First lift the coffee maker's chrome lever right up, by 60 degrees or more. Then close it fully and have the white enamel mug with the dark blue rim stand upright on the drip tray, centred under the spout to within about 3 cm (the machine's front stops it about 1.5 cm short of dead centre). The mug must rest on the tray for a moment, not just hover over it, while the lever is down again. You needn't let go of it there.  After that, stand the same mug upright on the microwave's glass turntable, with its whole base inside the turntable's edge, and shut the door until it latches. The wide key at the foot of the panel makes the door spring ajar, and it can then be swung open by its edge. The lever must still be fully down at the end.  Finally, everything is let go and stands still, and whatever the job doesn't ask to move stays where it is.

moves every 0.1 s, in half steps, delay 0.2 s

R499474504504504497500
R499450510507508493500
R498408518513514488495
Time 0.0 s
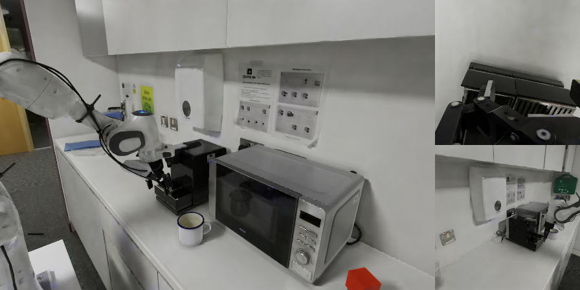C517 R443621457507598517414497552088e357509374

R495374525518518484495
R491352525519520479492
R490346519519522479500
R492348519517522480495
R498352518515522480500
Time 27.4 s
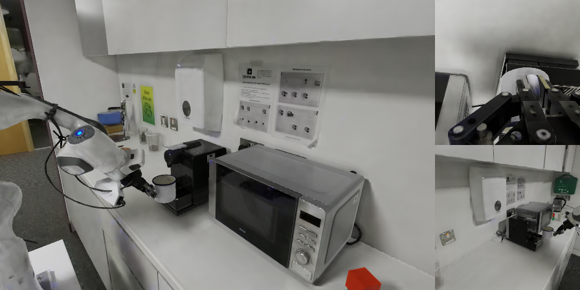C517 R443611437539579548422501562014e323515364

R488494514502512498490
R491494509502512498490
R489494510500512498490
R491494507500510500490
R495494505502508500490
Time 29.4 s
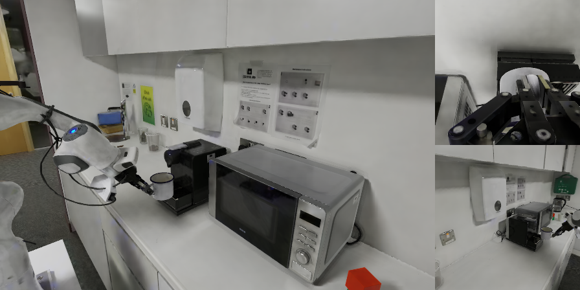C517 R440611441543578545427501568014e318517368

R495504523
R490508546
R489508568
R491510582
R497508585
R503508580
R507506566
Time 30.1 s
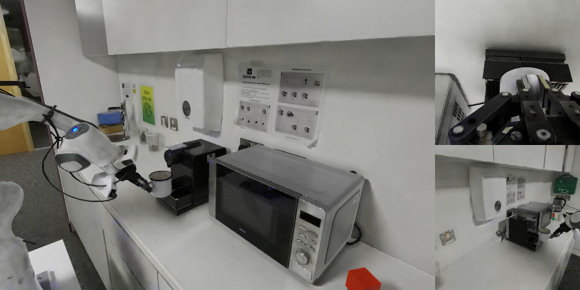C517 R436611449543579545426502567014e320516370

R510504557
R511504549
R512502545
R511502539
R513502535e528490527
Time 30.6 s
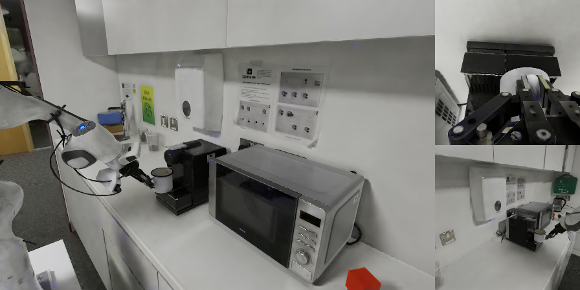C517 R436612458542579545425501567014e325514374

R514500526e522494525
R513504524
R513508522
R511512523
R513510521
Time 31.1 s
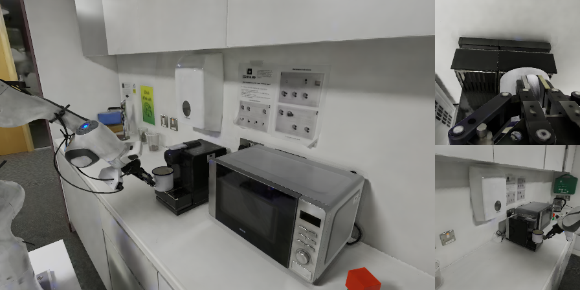C517 R436613461542579545426501567014e327513377

R510508517
R508508515
R508508511
R508508511
R508508511
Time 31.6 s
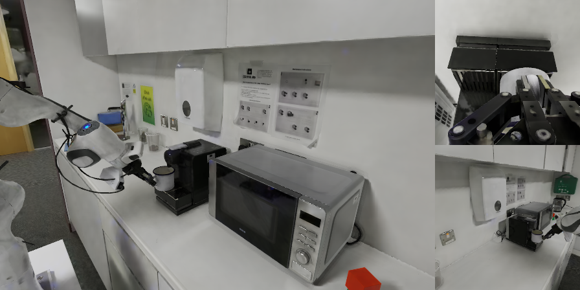C517 R436613462542578545426501567014e329513378

R505508509
R503506508
R499506506
R496506503
R494506501
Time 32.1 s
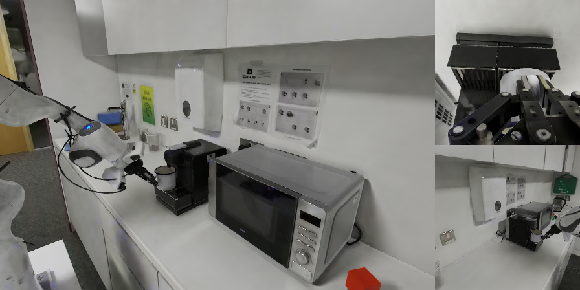C517 R438613464544578545427501568014e331512379

R492506499
R492506499
R492506499499500504535
R494506499499500504535
R494506499498498502534
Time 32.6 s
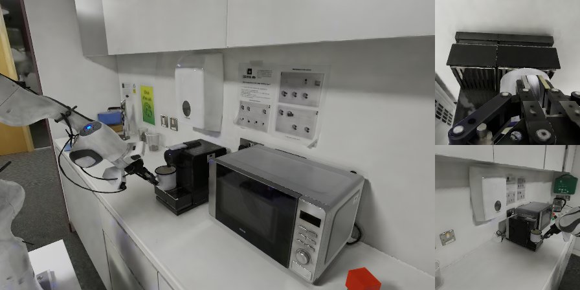C517 R438614464543578545427501568020e332512379

R497500496498498500524
R501494496500498500514
R501492496500498498505
R501490496
R501490496
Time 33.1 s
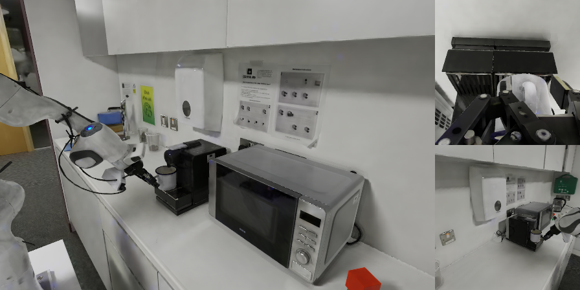C517 R437615464542579545427500568049e332512379

R501492496
R499494496
R499498496
hold
hold
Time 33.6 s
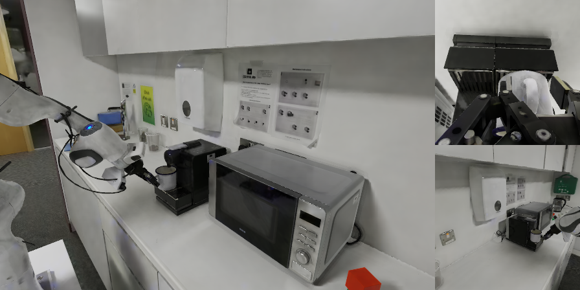C517 R437614464542578545427500568049e331512378

R484488482
R465472466
R470458443498502500500
R480446422498506500500
R491454429500510500500
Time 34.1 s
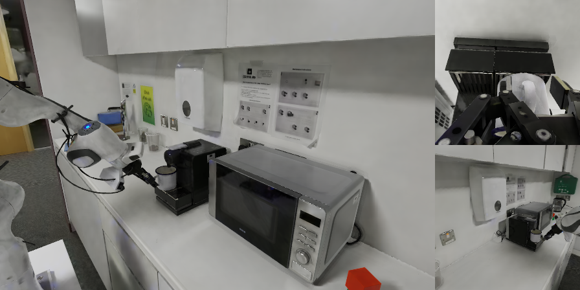C517 R434612461540579545425500566049e326514376

R520464425498512500491
R545474427496512503491
R565480427495514505493
R559486444497512504500
R564486449497510504494
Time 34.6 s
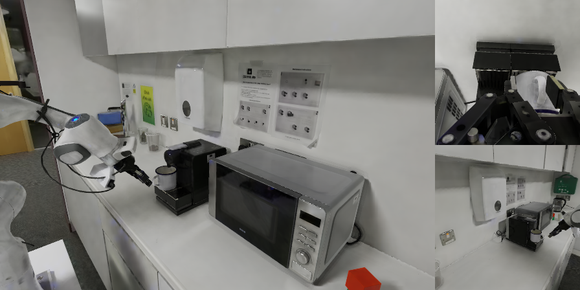C517 R436605448542580543428501569039e313520371

R568482453497508504494
R580480447495508505500
R569484459497506504500
R575486460497506506494
R579490457497508506494
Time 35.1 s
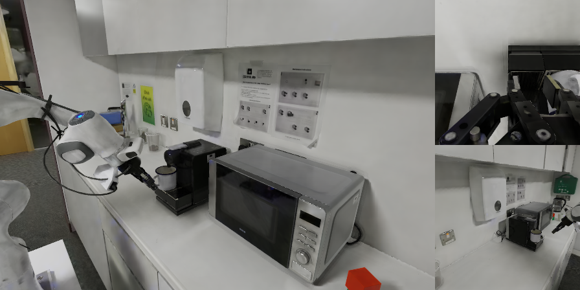C517 R446603436543582538432501573033e314519375

R590490450495508507500
R578492462497506506500
R582496461499508504500
R588498460500510502500
R595498453500512500500
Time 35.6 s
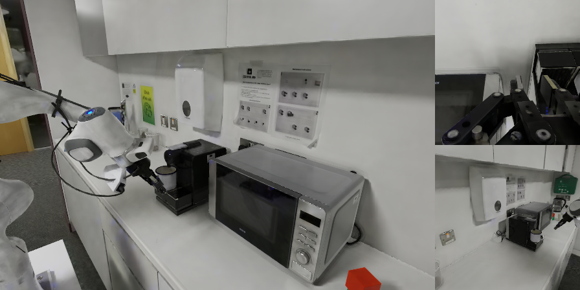C517 R457601426542584534436501577027e321516379

R586500462500510500500
R592502462502512498493
R599504459501514496493
R607506452501516496494
R594508461499512496500
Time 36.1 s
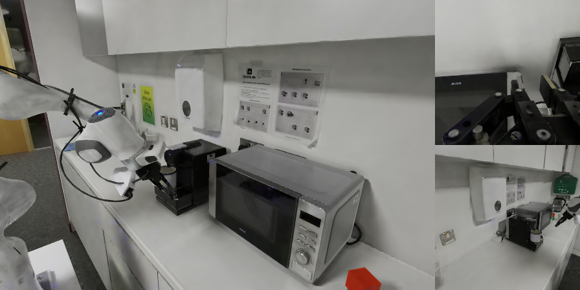C517 R467601419544584532441500580020e330513381

R598510461499512496500
R601510458501514496500
R609512451501516496500
R595512459501512496500
R597514459501512496493
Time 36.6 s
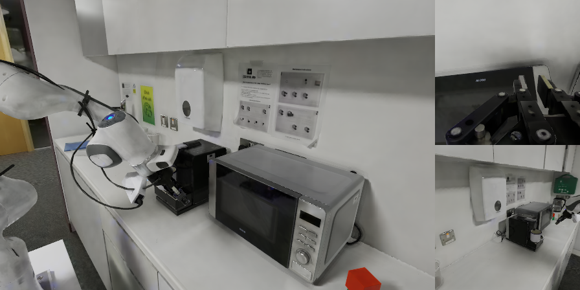C517 R480602411548583529447501585019e341510382

R603514456501514496493
R610514449501516496495
R595512459501514496500
R597514457502514498500
R601516456501516496500
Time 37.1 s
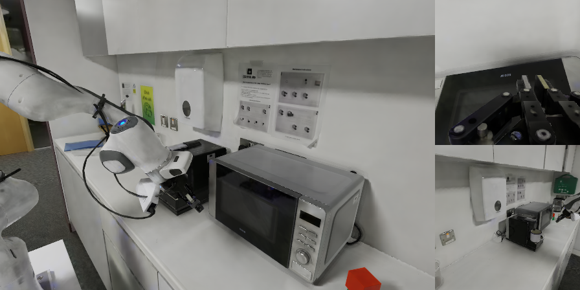C517 R494603402551582525453502589012e354509381

R609516451503518496500
R595516459503516496500
R597518459504516497492
R601518456504518497492
R610518449505520495495
